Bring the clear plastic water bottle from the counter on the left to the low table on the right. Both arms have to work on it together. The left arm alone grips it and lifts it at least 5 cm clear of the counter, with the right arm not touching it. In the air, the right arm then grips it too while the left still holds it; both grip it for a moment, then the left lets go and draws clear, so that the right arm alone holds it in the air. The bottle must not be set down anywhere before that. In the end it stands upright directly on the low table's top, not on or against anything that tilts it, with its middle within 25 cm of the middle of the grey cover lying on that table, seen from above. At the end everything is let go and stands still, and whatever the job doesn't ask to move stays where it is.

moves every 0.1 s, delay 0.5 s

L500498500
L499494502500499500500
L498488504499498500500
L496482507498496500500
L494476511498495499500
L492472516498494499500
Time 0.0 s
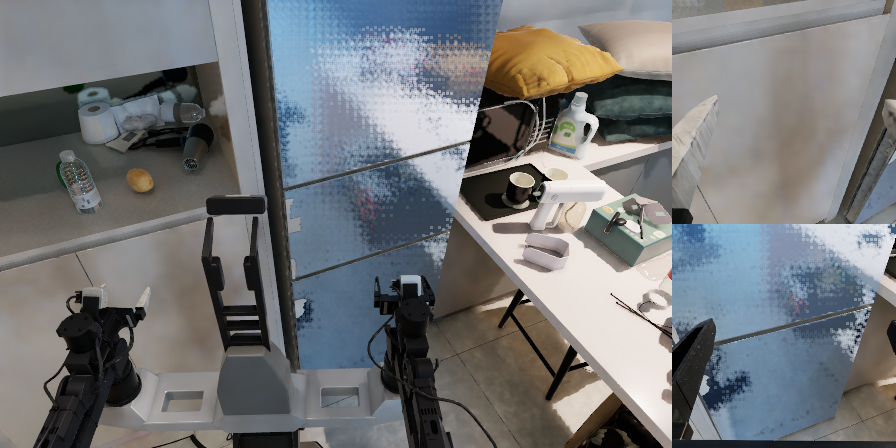C542 R538712437496505600600500504101 L380712427505505600600501495101

L491470521498494499500
L488469526498492500500
L484469531497492500500
L478470536497490499500
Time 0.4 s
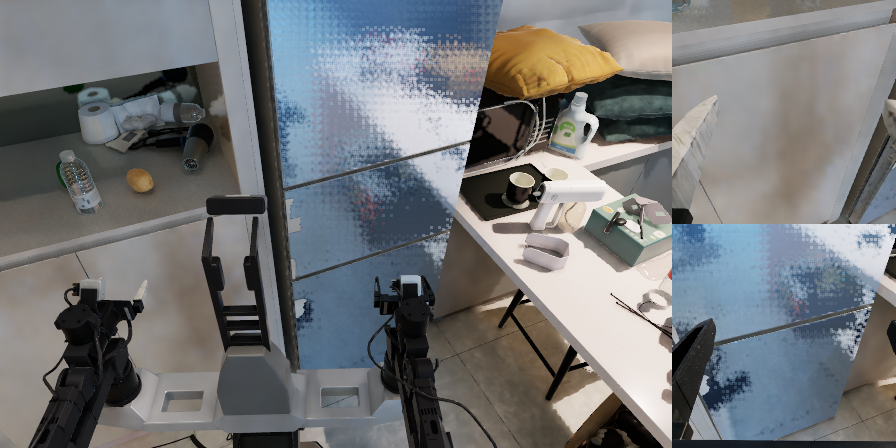C542 R538712437496505600600500504101 L379705430500506600600501500101

L477472541497491499500
L474477545497492499500
L471482548497492499500
L466487548497491499500
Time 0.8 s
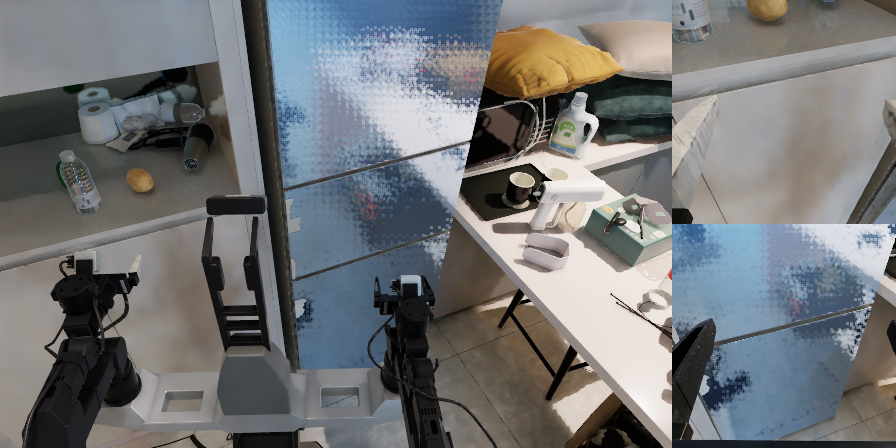C542 R538712437496505600600500504101 L374693439490508599600501510101

L464493547497491499500
L462498545497492499500
L462503541498492499500
L464506536498493499500
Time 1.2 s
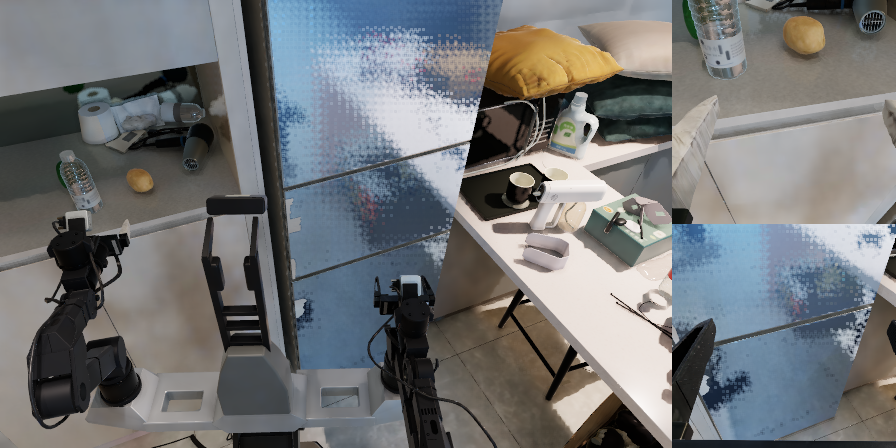C542 R538712437496505600600500504101 L364682456479511597598501521101

L468508530498494499500
L472507524499495499500
L479507517499497499500
L487505510
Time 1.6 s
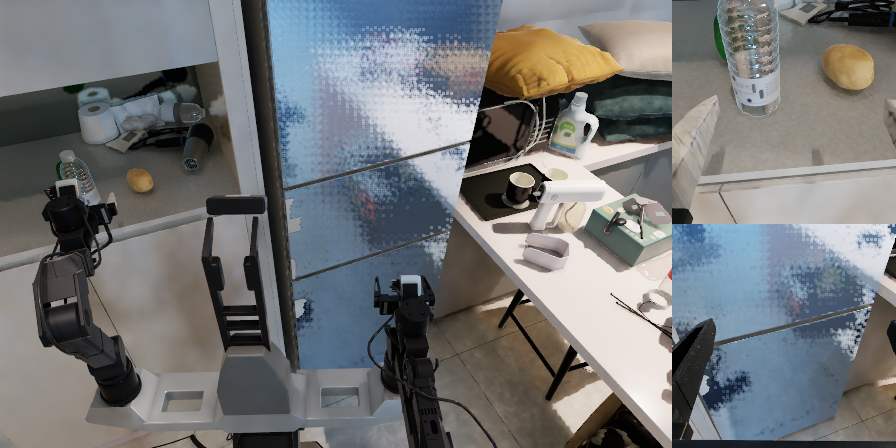C542 R538712437496505600600500504101 L352680471470514594595501530101

L494502504
L498500501
hold
hold
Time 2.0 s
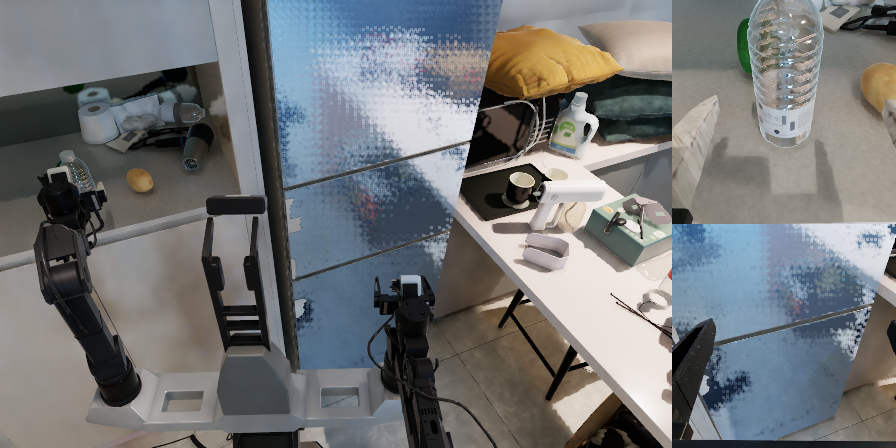C542 R538712437496505600600500504101 L339683483463516591593501538101

hold
L499501505
L497502509
L494504518
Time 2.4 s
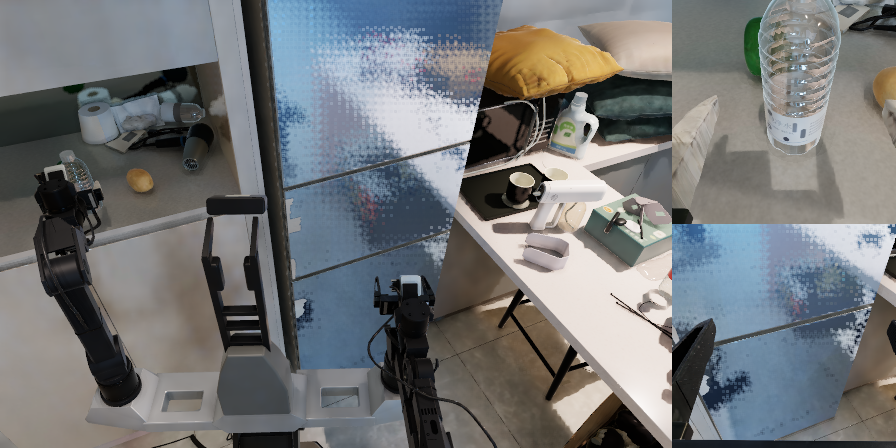C542 R538712437496505600600500504101 L338683484462516591592501538101

L492505525
L491506529
L492506527
L494504521
L496503517
L497502515
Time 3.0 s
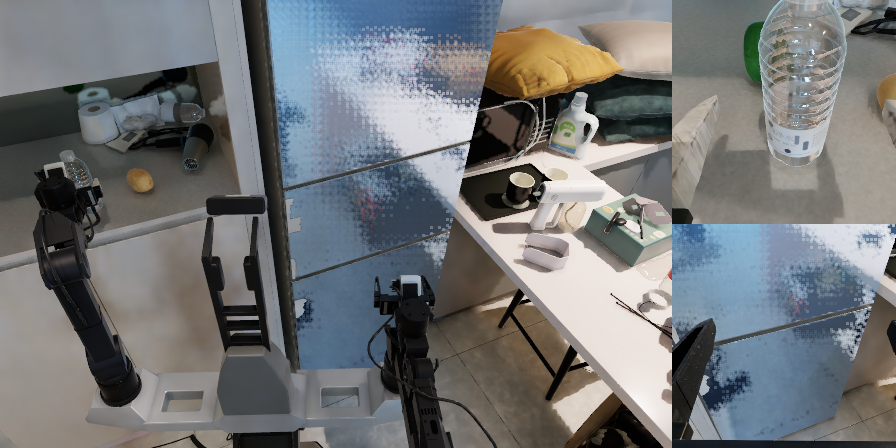C542 R538712437496505600600500504101 L335684488462516591592501538101

L497502513
L498502510
L499502509
L500501507
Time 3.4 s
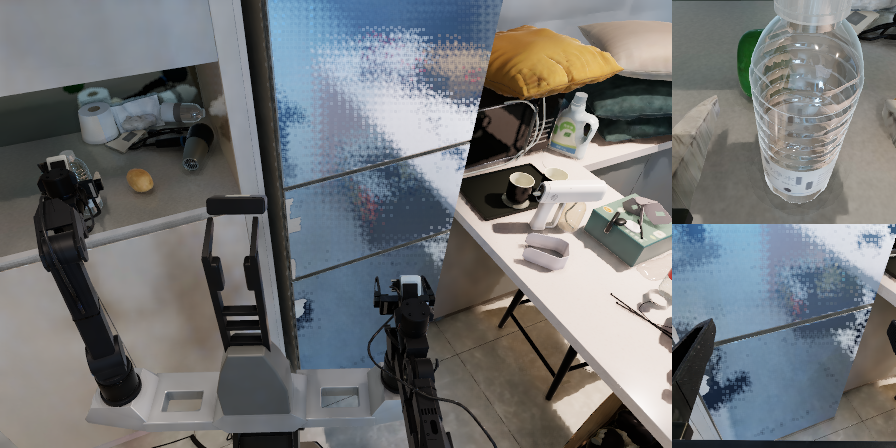C542 R538712437496505600600500504101 L332686498462517591593501538101

L500502507
L499501507
L499502508
L500502505500499499460
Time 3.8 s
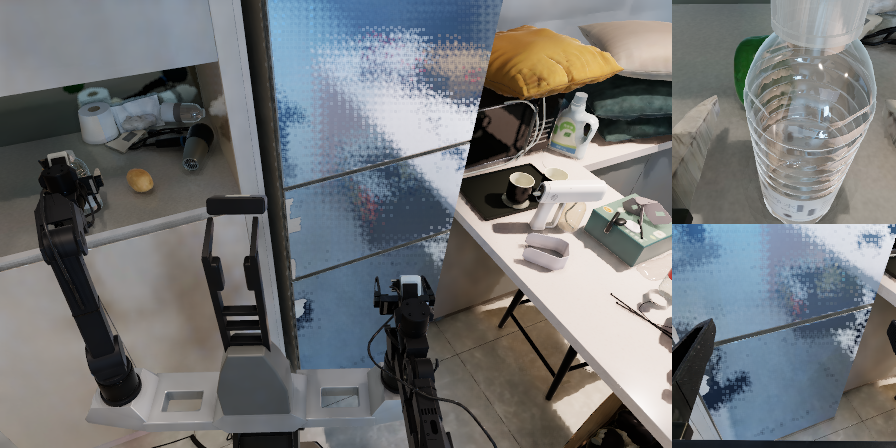C542 R538712437496505600600500504101 L330687502462516591593501538101

L501501502500499499460
L502501501500500500460
L502500501500500500460
L502501501500500500460
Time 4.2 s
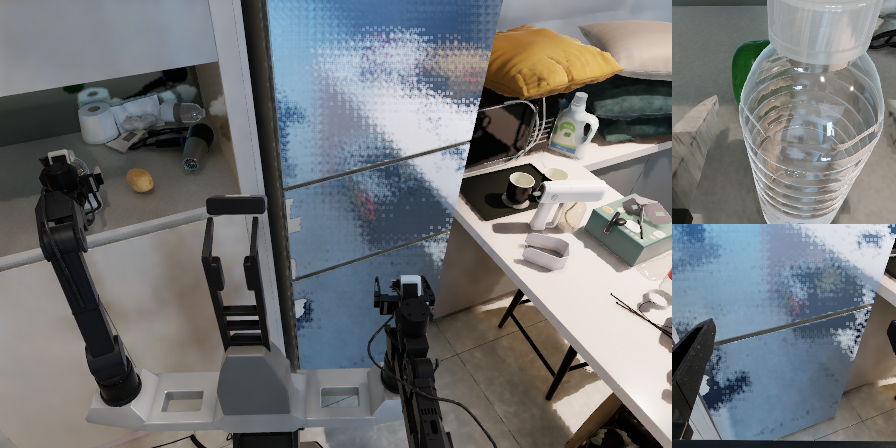C542 R538712437496505600600500504101 L329687504462516591593501538101

L502501501500500500460
L502501501499501500460
L502501501
hold
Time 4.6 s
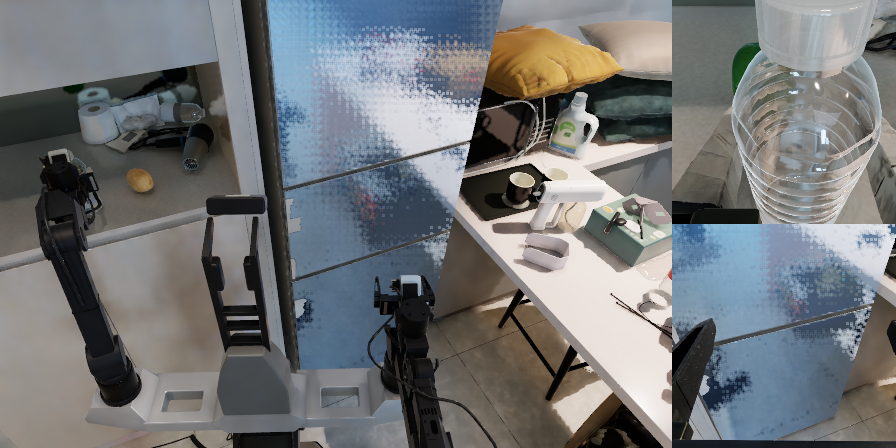C542 R538712437496505600600500504101 L329687505462516591592500539062

hold
hold
hold
hold
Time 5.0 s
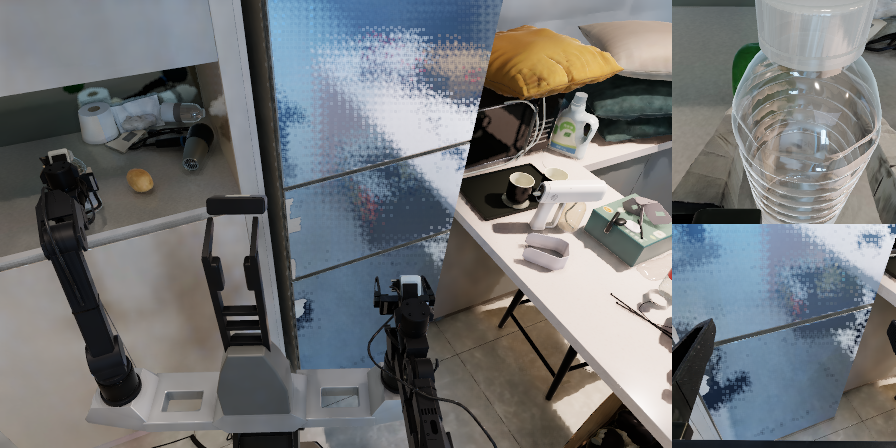C542 R538712437496505600600500504101 L329687505462516591592501539062

L502495500
L502489500
L506477499501501500490
L510464498502502500490
L511458498503503501490
L520464496503506501490
L529473493502508500490
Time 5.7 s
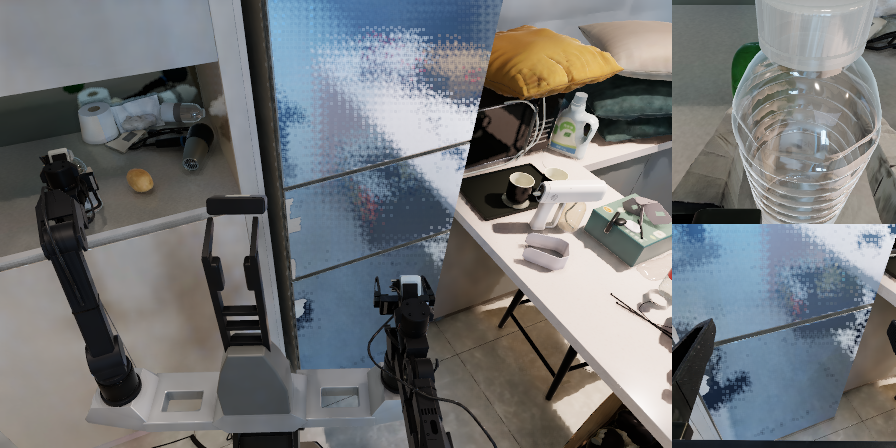C542 R538712437496505600600500504101 L329687505462518591592501539062

L531478493501509500490
L533482492502510501490
L535487491502510501490
L536491491502510500490
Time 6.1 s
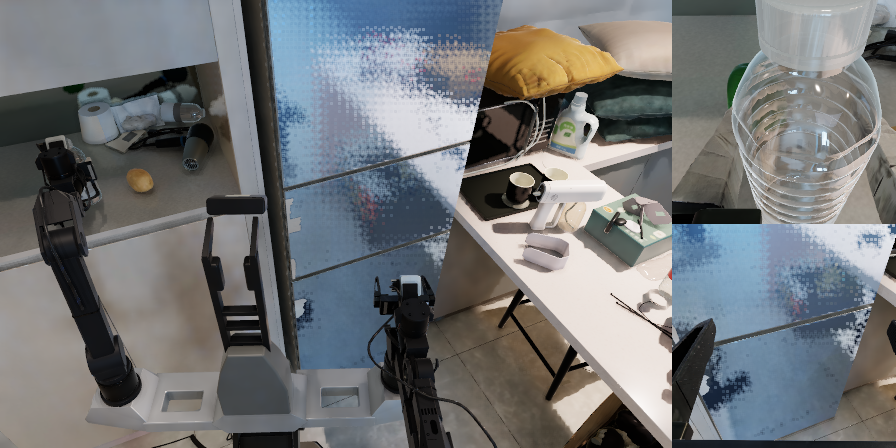C542 R538712437496505600600500504101 L333676504466518592594500535062

L536494491501510500490
L537496491501511500490
L536496491501511500490
L536497490501510501490
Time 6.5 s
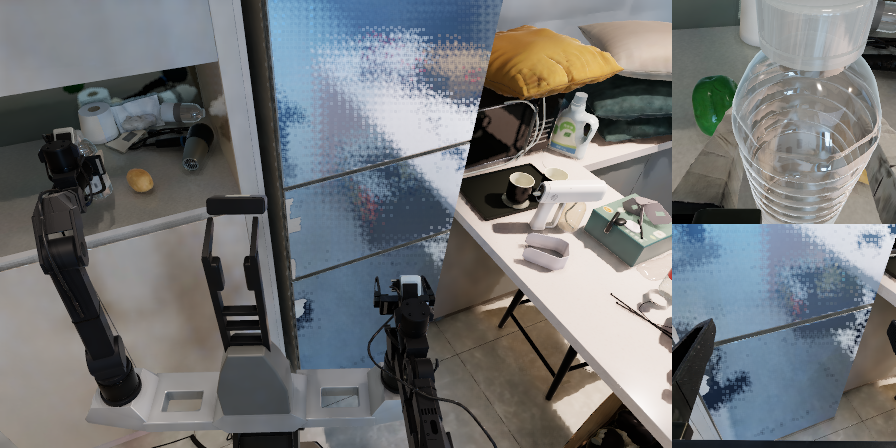C542 R538712437496505600600500504101 L346670502479518596598500522062

L538497490501511501490
L536496490501511500490
L536497490501511500490
L537497490501511500490
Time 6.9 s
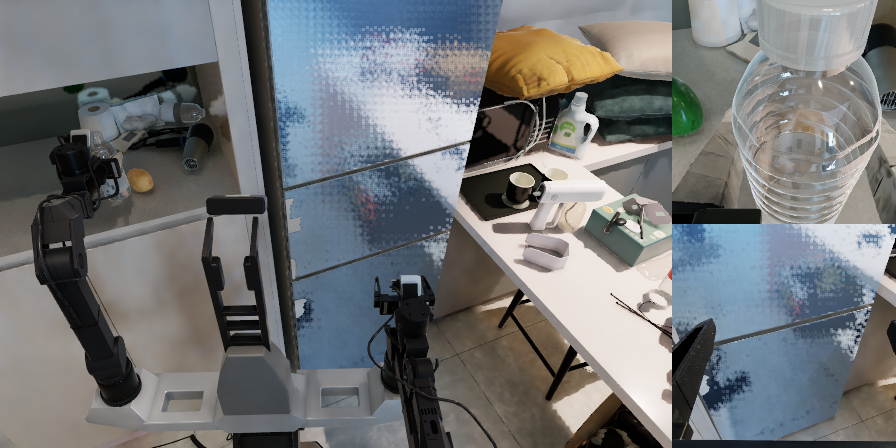C542 R538712437496505600600500504101 L359670499491518598600499509062

L536497491501511500490
R498497501500499500500 L536497491501511500490
R496494501499497499500 L537497490501511500490
R495494501499497499500 L536497490501511500490
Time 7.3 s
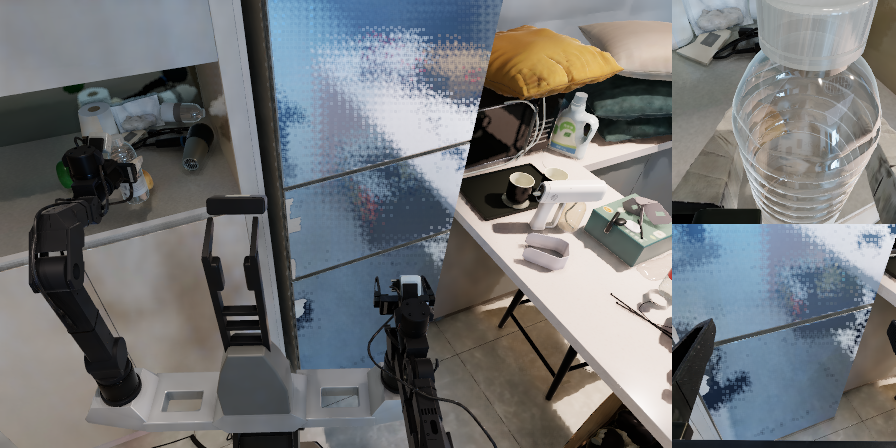C542 R538712437496505600600500504101 L374670496507518598600500493062

R491488503499494499500 L536497491501511500490
R489485504498493499500 L538497491501511500490
R488483505497492498500 L536497491501511500490
R489483506498493498500 L535496491502511500490
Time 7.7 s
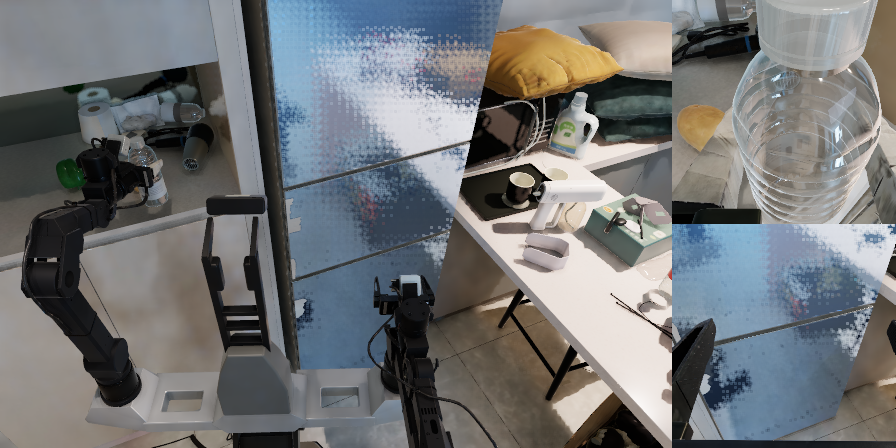C542 R538712437495506600600500505101 L389670493522518596597500478062

R487483507498492499500 L536496492502511499490
R488484507497492499500 L536496493501510499490
R489484508497493498500 L536497493501510500490
R486483508498491498500 L537497493501511500490
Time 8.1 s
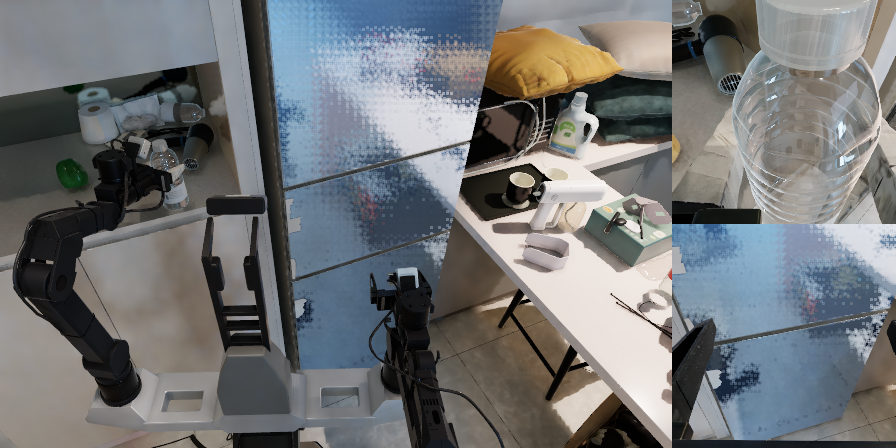C542 R534707438486508599599499514101 L403670490537518591593500463062

R489485509498493499500 L535497493501510500490
R488485510498493499500 L536497494501510499490
R486485510498492499500 L538497493501511499490
R490485511498494499500 L536497494501510499490
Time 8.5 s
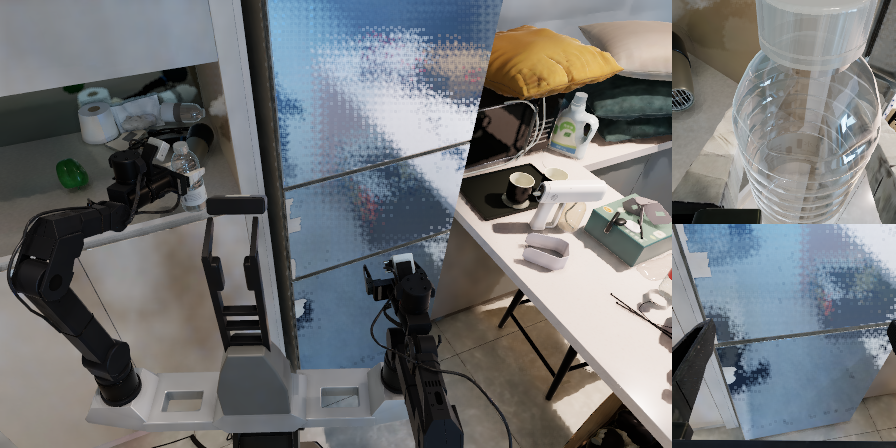C542 R529701440477511597597498524101 L416669487548517586587500451062

R489486512498494499500 L536497494501511500490
R487486512498492499500 L537496494501511500490
R485487511498491499500 L536496495501510499490
R485488511498491499500 L537497495501510499490
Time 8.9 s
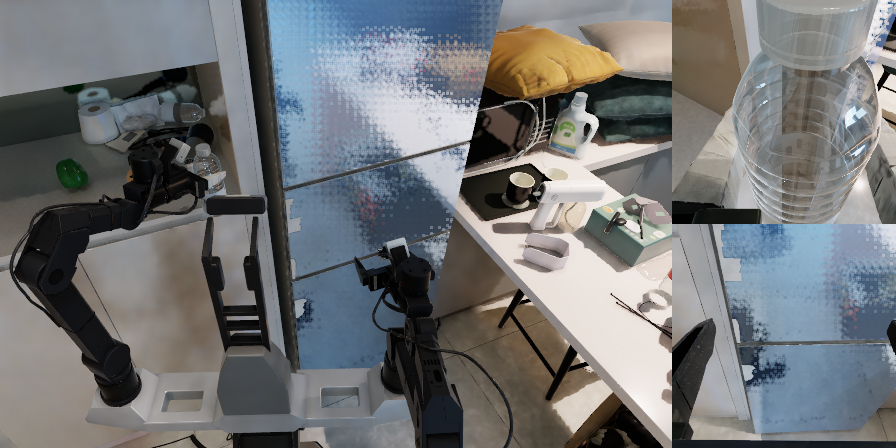C542 R524696442465514593593497536101 L430669484560518578579500439062

R485488513498492499500 L538497495501511499490
R486489513498493499500 L536497495501511499490
R485489513498491499500 L536497495501510500490
R485489514498491499500 L537497495501510500490
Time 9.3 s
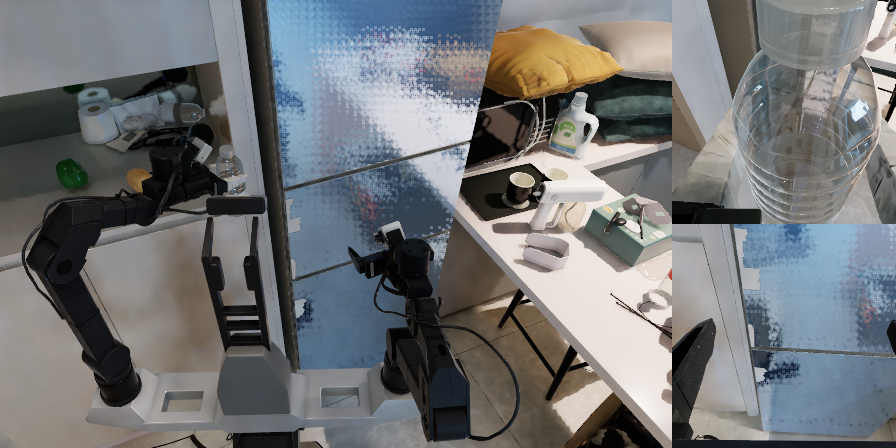C542 R519690446456516588589497545101 L444669482571518569570500428062

R488490516498493500500 L536496495501510499490
R486492515498492500500 L536497496501510499490
R486493516499492499500 L538497496501510499490
R486493516499493499500 L536496497501510499490
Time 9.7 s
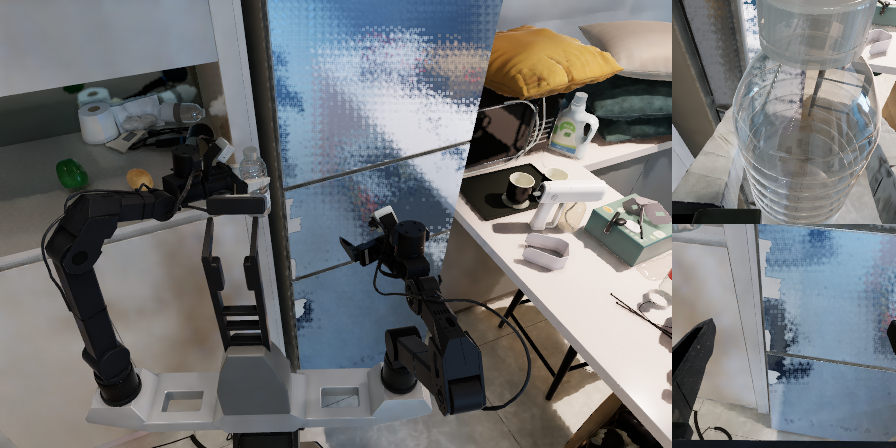C542 R514686450447519582584497555101 L458670480580518558559500419062

R488494514498493500500 L531496497501508499490
R488495511499493500500 L526496499501506499490
R492497510499496500500 L522495498501506499490
R493498508499496500500 L517495499501505499490
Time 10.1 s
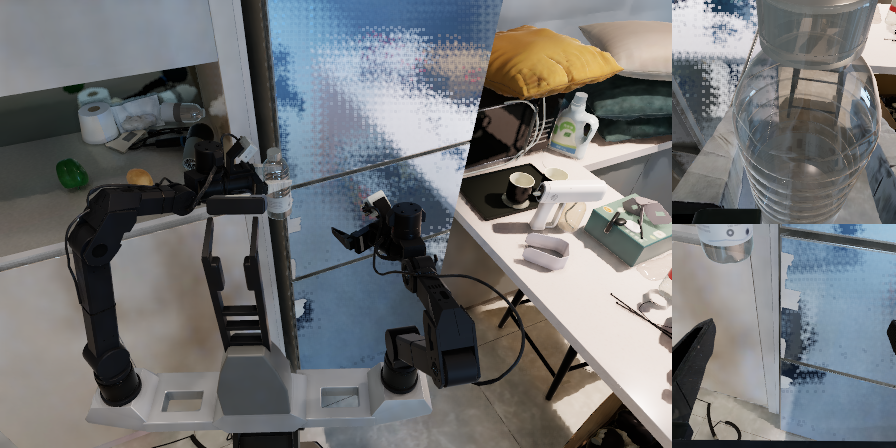C542 R508682456437521575576498565101 L474670479588517544545500411062

R494497506500496500500 L513496499501503499490
R495497506 L511496499501503499490
R496498504500498500500 L509496498
R495498504 L508496499501502499490
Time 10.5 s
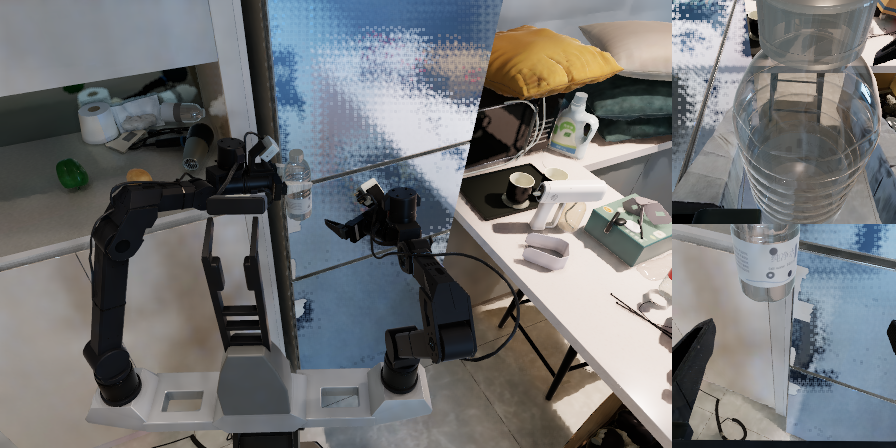C542 R504680460432522569571500570101 L485670478592518535536499407062

R495498505500497500500 L508497499
R494498505500496500500 L508497499501502499490
R495499505 L507497499500502500490
R498499504 L504496500
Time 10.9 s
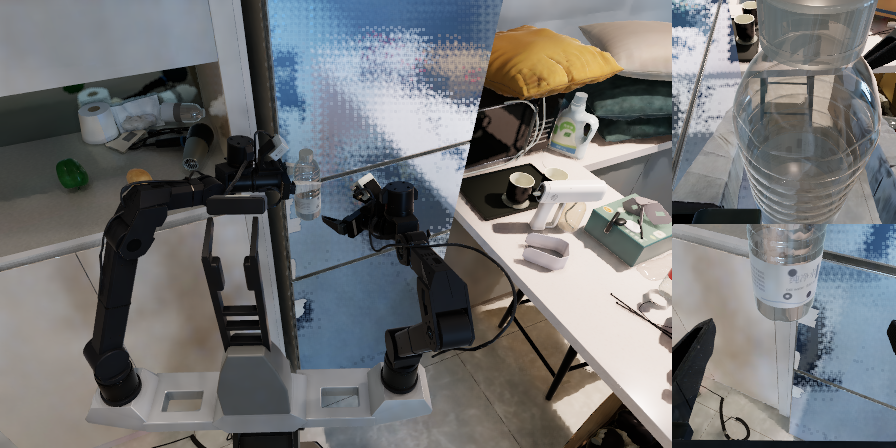C542 R502679462429522567568500573101 L489670478593518531532499405062

R499499502 L502496500
L501497499
L500496499
L500496499
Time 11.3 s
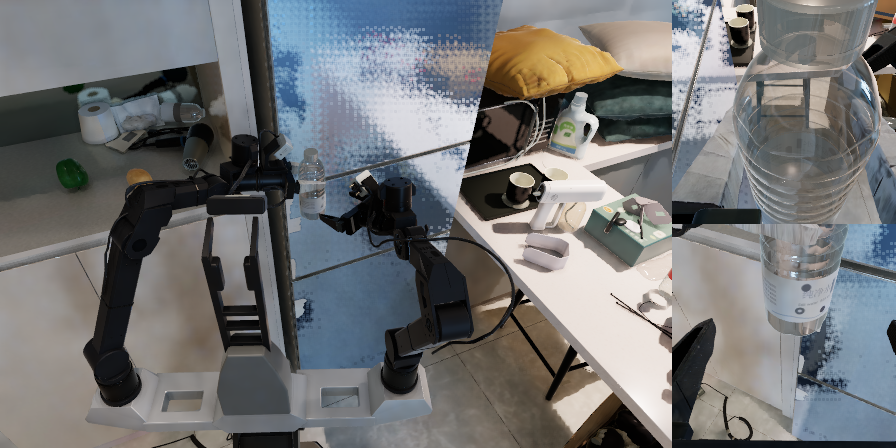C542 R500679463427523564566500575101 L492670477594517529530500405062

L500496499
L500496499
L500496499
L500496499
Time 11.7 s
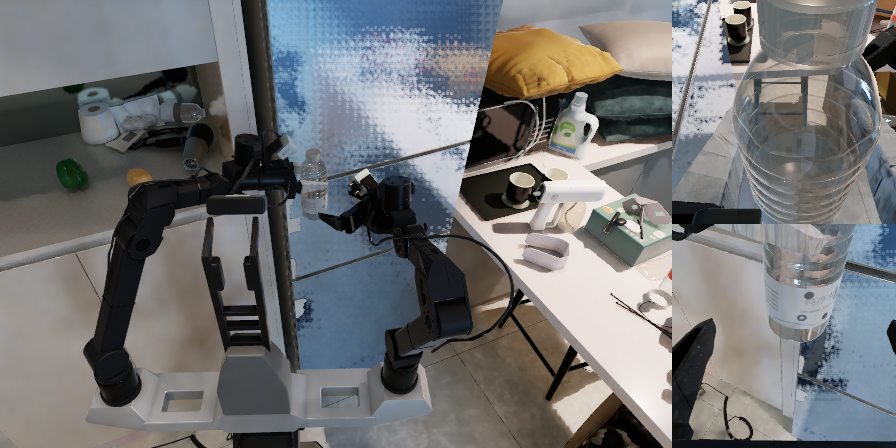C542 R500679464426522564566500576101 L493670478594518528529499404062

L500496500
L499497500
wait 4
R497500502
R494501506
R486504512
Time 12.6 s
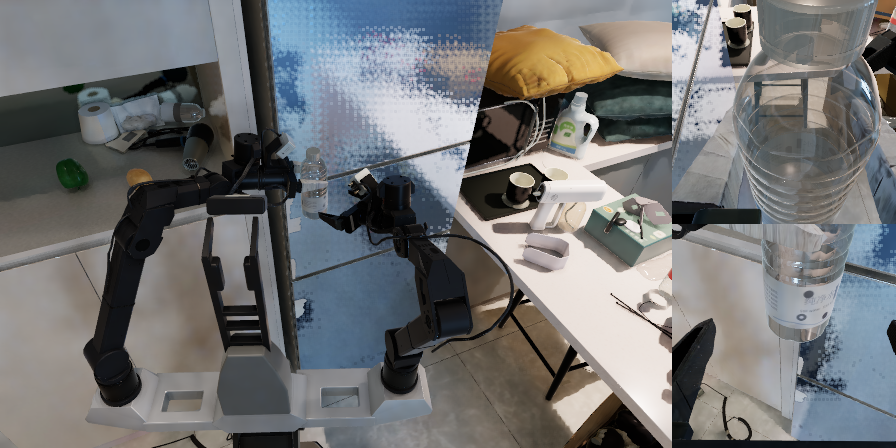C542 R500679464426522564566500576101 L493669477594517528529499404062

R481507518498499500500
R477509519497499500500
R479509519
R483507514
R487506511
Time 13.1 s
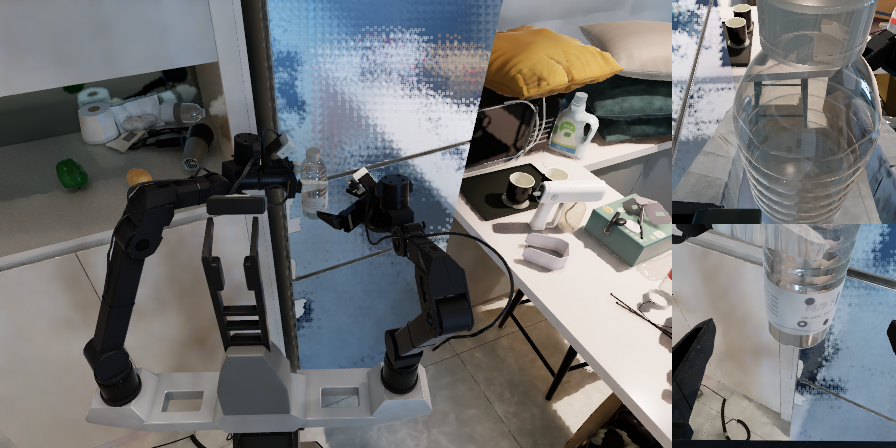C542 R498678466426522564565499576101 L493669477594517528529499404062

R489505510
R490505508
R492504507
R493503506
